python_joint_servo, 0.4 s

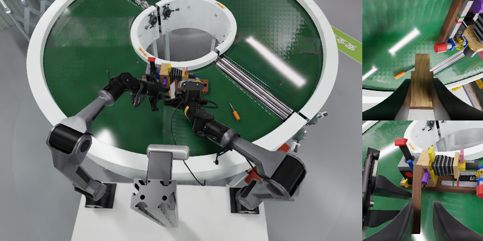R joints 52 84 -62 -60 27 90, 335 -20 240, 81 35 -46, 24 -93 -28, 22. L joints -22 99 -79 -39 46 -90, 377 41 174, 32 -62 -72, 94 10 33, 23. Camera -145 -39 921, 47 1 -88, 4 -100 1
right.servo_j([0.906, 1.459, -1.077, -1.047, 0.471, 1.570])
right.gripper.move(0.022)
left.servo_j([-0.376, 1.729, -1.380, -0.682, 0.811, -1.577])
left.gripper.move(0.023)

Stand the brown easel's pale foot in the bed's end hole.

right.servo_j([0.916, 1.442, -1.064, -1.101, 0.509, 1.597])
right.gripper.move(0.023)
left.servo_j([-0.392, 1.769, -1.392, -0.764, 0.796, -1.601])
left.gripper.move(0.000)
